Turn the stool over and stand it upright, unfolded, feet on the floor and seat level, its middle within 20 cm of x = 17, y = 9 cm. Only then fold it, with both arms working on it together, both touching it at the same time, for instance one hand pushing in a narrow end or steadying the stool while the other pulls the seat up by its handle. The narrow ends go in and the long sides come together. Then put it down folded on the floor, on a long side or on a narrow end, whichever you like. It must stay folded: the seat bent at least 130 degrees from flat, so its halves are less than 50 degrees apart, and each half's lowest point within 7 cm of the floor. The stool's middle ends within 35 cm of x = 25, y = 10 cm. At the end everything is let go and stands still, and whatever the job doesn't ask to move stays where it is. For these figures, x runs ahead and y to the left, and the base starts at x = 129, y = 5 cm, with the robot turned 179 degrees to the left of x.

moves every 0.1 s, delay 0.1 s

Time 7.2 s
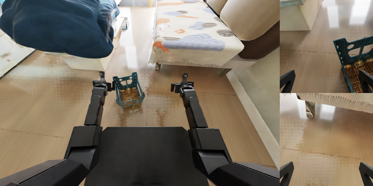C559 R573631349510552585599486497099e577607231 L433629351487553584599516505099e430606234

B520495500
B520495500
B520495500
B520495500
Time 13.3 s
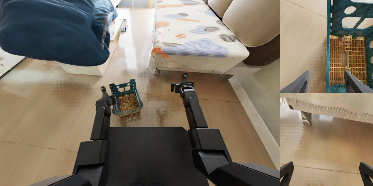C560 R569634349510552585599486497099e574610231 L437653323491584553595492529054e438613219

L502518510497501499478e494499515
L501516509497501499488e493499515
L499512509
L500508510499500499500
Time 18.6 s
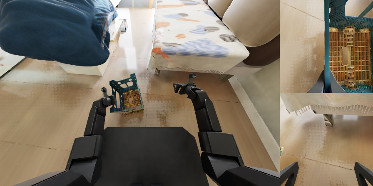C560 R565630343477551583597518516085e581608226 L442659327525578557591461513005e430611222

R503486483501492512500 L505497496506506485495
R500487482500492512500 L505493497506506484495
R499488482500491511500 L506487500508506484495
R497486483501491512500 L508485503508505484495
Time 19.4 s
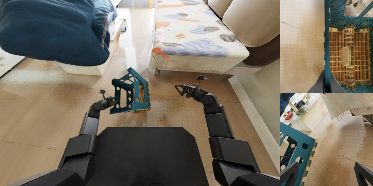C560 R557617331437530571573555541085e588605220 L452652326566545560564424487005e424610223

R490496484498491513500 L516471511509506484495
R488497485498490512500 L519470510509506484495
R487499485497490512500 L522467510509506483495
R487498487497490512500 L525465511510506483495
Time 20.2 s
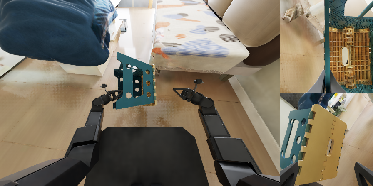C560 R544610321414500551532578554085e590605221 L463631331585500552523410463005e427610234

R489494500500493510500 L525467505507505486495
R490497501499494508500 L524466508507504488495
R489498502499495507500 L526466508508504489495
R489497502500495508500 L523466505508504489495
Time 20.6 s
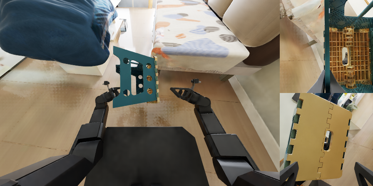C560 R540608320410489543517581556085e590605225 L470622333587485546507410457005e431610238

R488497503500495508500 L522467505507503489495
R491499503499496506500 L519469505506503491495
R495500503499497503500 L515476504506502494495e502499508
R496500503500498503500 L514477503506502494495e500499507
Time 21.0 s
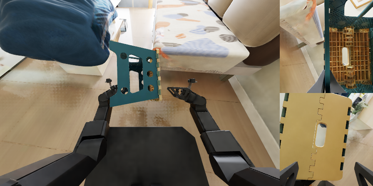C560 R537607320409482538507583556085e588605228 L474616334586475543497411454005e433610240

R496498503500498503500 L511480502505502495495
R495499503500498503500 L506482503504501496495
R496499503500498503500 L505481503504501496495
R497499504 L506480503505501496495
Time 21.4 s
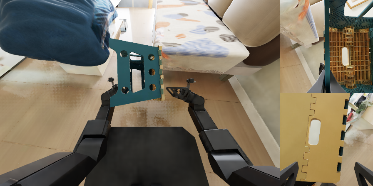C560 R536607320409478535502583556085e588606230 L478613334586470540492412453005e433610242

R497499503500499502500 L507478503505501496495
R496499502500498503500 L509478503505501496495e500499507
R496499503 L509480502505501496495e499498506
R498500503 L506484501505501498495
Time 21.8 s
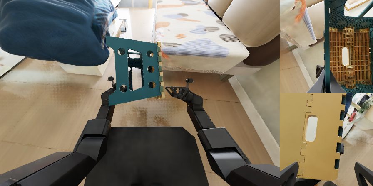C560 R535607320409475534498583556085e587606231 L479610334585466540488413452005e433610242

R500499502 L501487502504500499495
R500499502 L500487502504500498495
R500499502 L500487502504500498495
R500499502 L500488502503500499495
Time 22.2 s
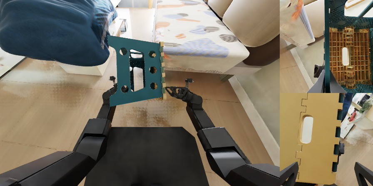C560 R535607321409475534498583556085e587606232 L481610334586465538487414451005e433610243

R500499502 L500489502
L500489502503500499495
L501488501504500499495
L502488501504500499495
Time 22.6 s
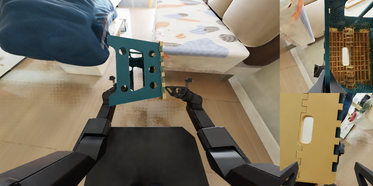C560 R535606321409475533498583556085e587606232 L480610334586466538487414451005e433610243

L501489502503500499495
L502489502503500499495
L502489502503500499495
R493494507499500499500 L501489502503500499495
R487488514497500498500 L501488502503500499495
R480480516498499498500 L502489502503500499495
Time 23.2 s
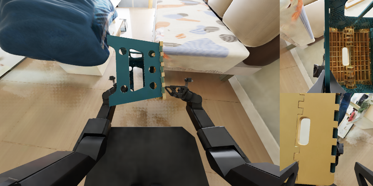C560 R534607323409477535499585553085e587606233 L480610334586466538487414451005e433610243

R477474515500498499500 L502488501504500499495
R481480509501498499500 L501488501504500499495
R487487504501499499500 L501488502503500499495
R491492501 L502489502503500499495
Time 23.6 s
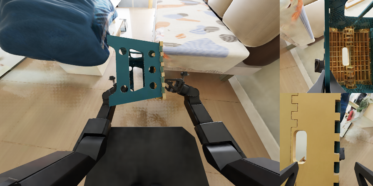C560 R528602329408481535500587549085e585606237 L480610334586466538487414451005e433610243

R491492501500499499500 L501488501503500499495
R490491502 L501488501504500499495
R492490501501499499500 L502488501504500499495
R494492500 L501488501504500499495
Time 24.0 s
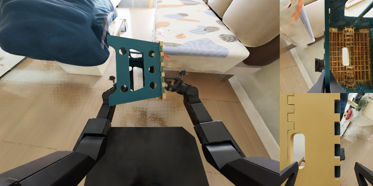C560 R526601330408483535501588547085e585606238 L480610334586466538487414451005e433610243

R496494498 L501489502503500499495
R497495498 L501489502503500499495
R497495498 L501489502503500499495
R497495498 L501489502503500499495
R497495499 L501489502503500499495
R497495498 L501489501503500499495
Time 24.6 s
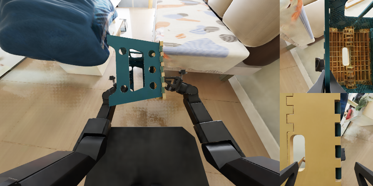C560 R525600330408483535501588547085e584606239 L480609334586465538487414450005e433610243

R497496499 L501492501
R498497499 L501496500
R498497499 L501498500
R498497499 L501498500
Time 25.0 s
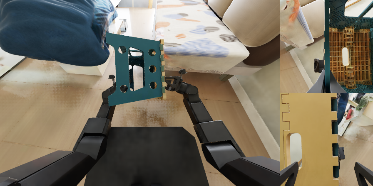C560 R525600330408483535501588547085e584606239 L480607334586465537487415449005e433610244

R498497499 L501498500
R498497499 L501498500
R498497499
R498498499
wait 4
R497495501
R494491502501501500500
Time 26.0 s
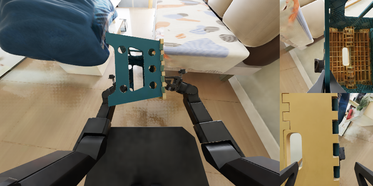C560 R524599330408483534501588547085e584606239 L480607334586464537487415449005e433610244

R487490504
R483491506502499500500
R487494505
R490495505501500500495
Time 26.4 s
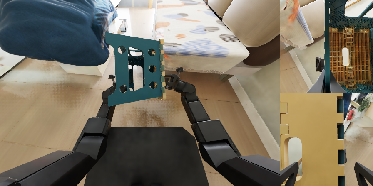C560 R519596332408482534501587549085e581607240 L480607334586464537487415449005e433610244

R491499504500501500495
R489497503
R491496504
R495497503
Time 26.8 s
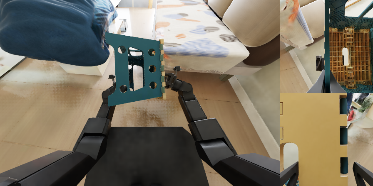C560 R516596333408482535502587549080e579607242 L480607334586464537487415449005e433610244

R495498503
R494499503
R493498504
R494498504501499500500
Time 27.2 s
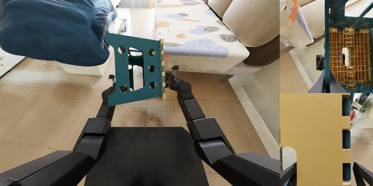C560 R513595334408482535502587550080e578607243 L480607334586464537487415449005e433610244

R497500502
R500502502
R501504501499501499460
R501504501499501499460
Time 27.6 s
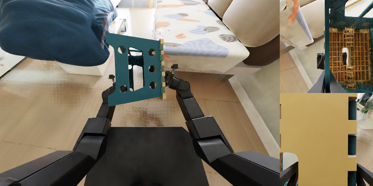C560 R512594334408482534502586551073e577607244 L480607334586464537487415449005e433610244

R501503500499500500460
R501504500499500500460
R501503501499500500460
R501503501
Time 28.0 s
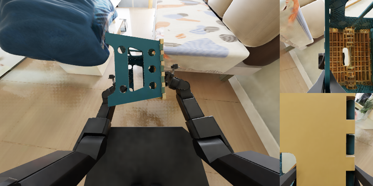C560 R512594334408482534502586551066e577607244 L480607334586464537487415449005e433610244

R501503501
R502503501
R501503500
R501503500
R501503501
R501503501
R502503501
R501503500
R501503501
R501503501
R501503501
R501503501
R502503501
R501502500
R501502501
R501502500
R501502500
R501502500
R501503501
R501503501
R501502501
R501502500
R501502500
R501502500
R501502500 L500500500500500500540
R501502500 L500500500500500500540
L500502499500500500532
L499507498498500501511
L499508497
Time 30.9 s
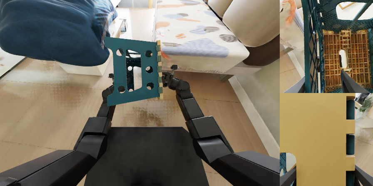C560 R512595334407483534503587549067e577607244 L481605335585462537486417447044e433609245

L499508497
L499508497
L487513492
L476517488
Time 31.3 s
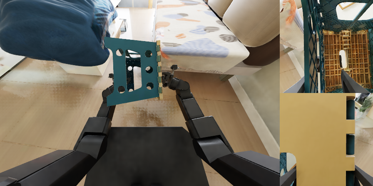C560 R512595334407483534502587550067e577607244 L480604335585462536485417447044e433609244

L465524485498499502500
R502498501 L455530485496498503500
R503498502 L452534484494498503500e464493488
R503497502 L455534483496496509500e462492485
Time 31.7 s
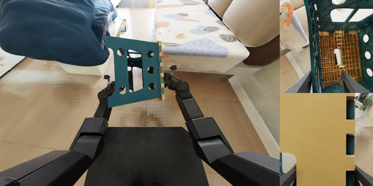C560 R511596334407484533502587549067e577608244 L470605332583458535483419444045e428608244

R503497502 L459536483497495516500
R502506505503498497490 L464533484497492516500
R503513509505496493490 L468531486498491518500
R504524518506494488490 L464526486500491518500e477494476
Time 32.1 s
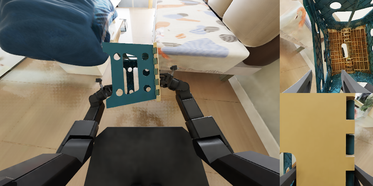C560 R512597333406484531503586552067e577607245 L459612329587472541501419441045e419606240

R505526522508492486490 L463522488501491518500e478494478
R504528524507492485490 L463522487501492519500
R503529522507493485490 L464522487501492518500
R502528520507493485490 L464522488501492518500
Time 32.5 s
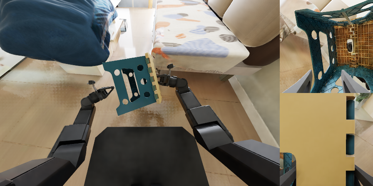C560 R512609339402502518513575565067e579602259 L448618328586491550530428437045e414605234

R502527519507493485490 L463521489501492518500
R501523522507493485490 L462521489502492518500
R500521525507493486490 L462522488502492518500
R496518520507493486490 L462522490502493517500
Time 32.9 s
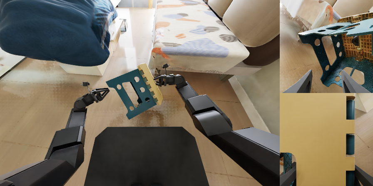C560 R513621345403523508521562576067e578595272 L438622327581508558552444436045e413605230

R491516513506493487490 L465522490503494517500
R487515507507491488490 L467523492503495517515
R487515508507491488490 L468520495503495515515
R487510512508492488490 L475519500504496514509e502500503
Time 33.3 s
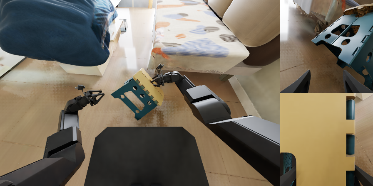C560 R511629347409540500523551583067e576588281 L428628325575522562566464434054e414606229

R485507512509492488490 L479519500505498514500e500500504
R483505508508492488490 L483519497505502515500
R482503505508491487490 L484515502506502515500
R481499504510490487490 L499514502506508514500e463483494
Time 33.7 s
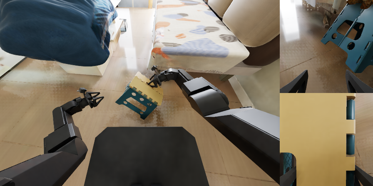C560 R508636349419558496523537590067e573583288 L423636326570530565571483432059e415606232

R479493505511489487490 L507526493502513518500e456478495
R476490506512489488490 L512533483497514514500
R475493505512489488490 L517533481495511509500
R475498502512489488490e487492510 L507524486496506506500
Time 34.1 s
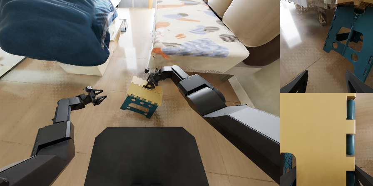C560 R503640348435576494516521597067e569582291 L431641328574537556560501420059e405601234

R476501501511490487490e486493510 L495514489497501503500
R477508499511488486490 L488512490496499503500
R475513498511489487490 L487511490496499503500e487493494
R478514498508491490490 L488511491497499503500e486492494
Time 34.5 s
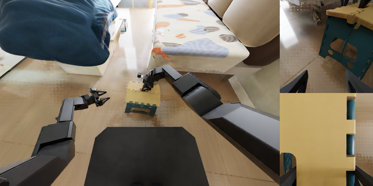C560 R498646346450587497507508599067e565581293 L433641329575536555559501419059e404600234

R483512498506494495490 L487515488495500504500
R490512499504497496490 L488515487495499503500
R497512501502499497490 L489514488496499503500
R499513500 L489513489496499502500
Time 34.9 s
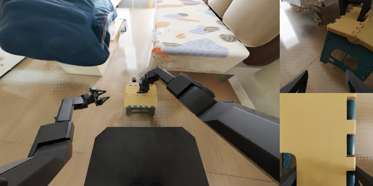C560 R492651345456590501500499600067e560580294 L432641329575537555559502419059e403599235

R500514500 L489514488496499502500
R502511501 L489514488496499503500
R503510501500500497490 L489514488495499503500
R503509502500499497490 L489514487495499502500e489493493
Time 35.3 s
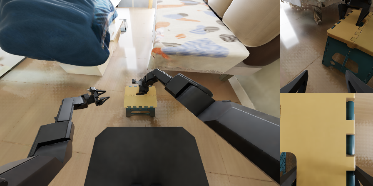C560 R491655345455589500500500600067e558580295 L432641329575537555559502419059e402599235

R502510501500499497490 L489513488496499502500e488493494
R502510502500500497490 L487518485495500505500
R503508501500500497490 L487517486495499504500
R504507499499500497490 L488517486495499503500
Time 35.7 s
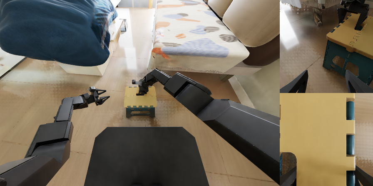C560 R491657345454589501499499600067e556578296 L433640330575536555559502419059e401598235

R505507498499500497490 L488517485495499503500
R505507498499500496490 L488517486495499503500
R505507498499500496490 L488517486495499503500
R504507498499500497490 L488517486495499503500
R505507498499500497490 L488516486495499503500
R505507498499500497490 L488517486495499503500
R505507499499500496490 L488516486495499503500
R506507499499500496490 L488517486495499503500
R505507498499500497490 L488516486496499503500
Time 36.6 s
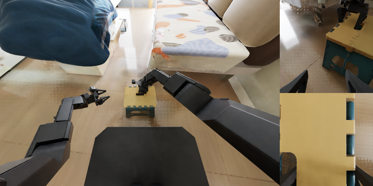C560 R491657346454589501500499600067e555578296 L433640330575536555559502419059e401598235

R506507498500500497490 L488516486495499503500
R506507498500500496490 L488517485495500503500
R506507498499500497490 L488516486495499503500
R506507498499500497490 L488517486495499503500
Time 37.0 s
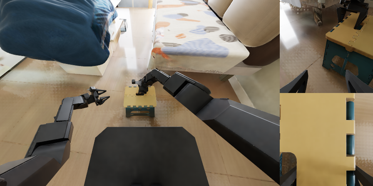C560 R491657346454589501500499600067e555578296 L433640329575537555558503419059e401598235

R506507498499500497490 L488515487496499502500
R506507498499500497490 L488515486495499503500
R506507498500500496490 L487517486495499503500
R506507498500500496490 L487515487496499503500
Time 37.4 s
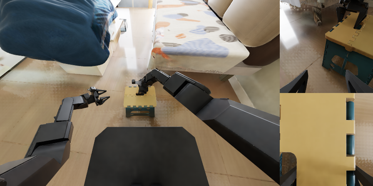C560 R491657346454589501500499600067e555578296 L433640329575537555558503419059e401598235

R505507498499500497490 L487516486495499503500
R506507498499500497490 L487516486495499503500
R506507498499500497490 L487516487495499503500
R506507498499500497490 L487516486495499503500
R506507498500500496490 L487516487495499503500
R506507498500500496490 L487516487495499503500
R505507498499500497490 L487516487495499503500
R504504499499500497514 L488519484495500503500
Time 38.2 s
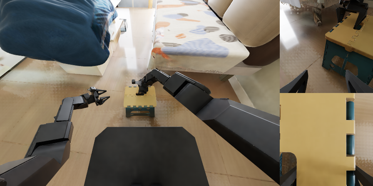C560 R491657346454589501500499600067e555578296 L433640329575536555558503419059e401598235

R501502499499500497511 L490523481496502502500
R506493499500500497510 L495526479496505501500
R510484499 L498528478496507501500
R519476499501501501500 L497525482496506501500
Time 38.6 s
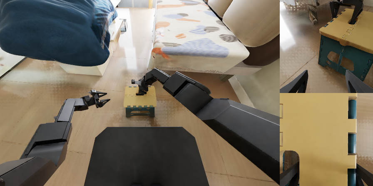C560 R491654346457590500499500600076e556578296 L434645325579536550553502415059e398596235

R532481493500503500500 L496519486497506502500
R532486492 L495513492499504502500
R530486489501504502500 L495512493499504501500
R529484488502506505500 L496514491498504501500
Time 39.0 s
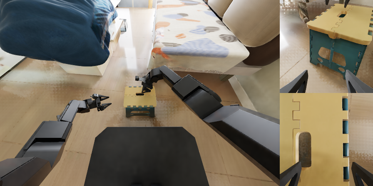C560 R499643343454589501502500600076e570584288 L436651320584535542545500411059e396594238

R535487486502507505500 L495515491498504502500
R540492483501507504500 L495513492498505502500
R538492483502506505500 L495513492498505502500
R536494482502506505500 L495511494499504502500
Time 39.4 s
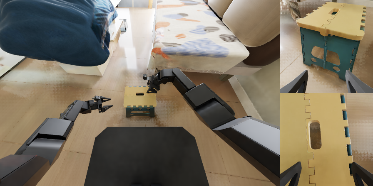C560 R511636338445583507511498599076e582590276 L438654318587534535538500407059e395593242

R538499481501505505500 L496512492499504502500
R538501479500505505500 L496512492499504501500
R539503479500505504500 L496511493498504501500
R538508477500504506500 L496511494498504502500
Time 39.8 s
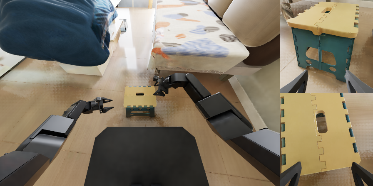C560 R521634332438578512517498599076e592592266 L440656316589533530532500405059e396592246

R537512477500503506500 L498510494499505502500
R539516477499503504500 L499510494499505501500
R537520477499502506482 L500510494499504501500
R534525477500501507482 L501510494499504501500
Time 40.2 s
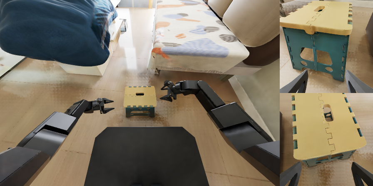C560 R533636324427566516519498598068e602592253 L442659314592533523524500403059e396590250

R533529477498502507490 L502510494499505501500
R530537477497500507500 L505509495499505500500
R526543479497499508500 L509508496499506500500
R520540481495499506500 L508509495499505500500
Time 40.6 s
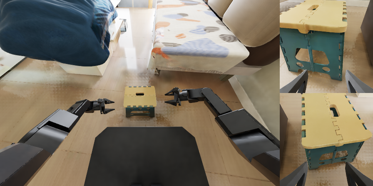C560 R539641318416552517517497598057e606590248 L443660313593532517518500402059e397590254

R512543483496496506500 L508508496499505500500
R508541487498494507500 L508508495499506500500
R508533493497496503500 L507506497499504500500
R501527496498496503500 L507506498499504500500
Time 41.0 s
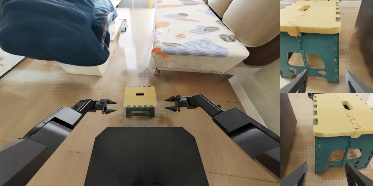C560 R541653312409540510510500599057e606589253 L447661312595530510510500400059e399589258

R493524495499494505500 L506506497499504500500
R491524496498495504500 L506506498499504501500
R496520497498496502500 L505505497500503501500
R499517497 L503505497499502501500
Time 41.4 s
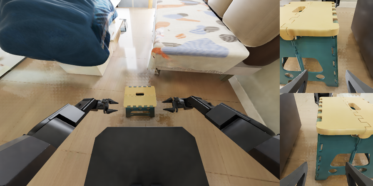C560 R537658311404529503503499600057e601589261 L450662312595530504504501400059e401589261

R499514498499499497500 L502504497499502500500e502497508
R496511498500499499500 L502504499e502497509
R495511498 L500504498499502501500
R495510499499499498500 L499505498
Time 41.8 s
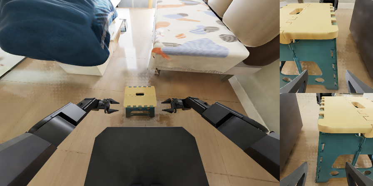C560 R536660311404528502501499600057e598589264 L451662311596528502502501400059e402588264

R496509499499498499500 L500505497499501501500
R499509499 L501504498
R502509500499500497500 L500504499
R504508499499500497500 L500504499
